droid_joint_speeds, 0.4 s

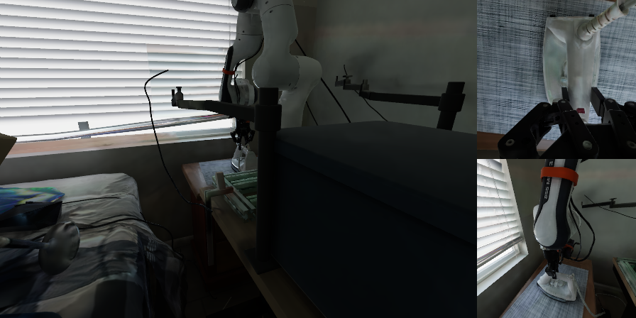R joints 6 21 -9 -146 9 162 -11, 420 -38 125, -7 1 -100, 1 100 1, 34. Camera -696 491 468, 87 -39 -31, -41 -91 0

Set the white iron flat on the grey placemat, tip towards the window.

[0.03, 0.00, -0.02, -0.01, -0.03, 0.02, 0.02, 0.20]
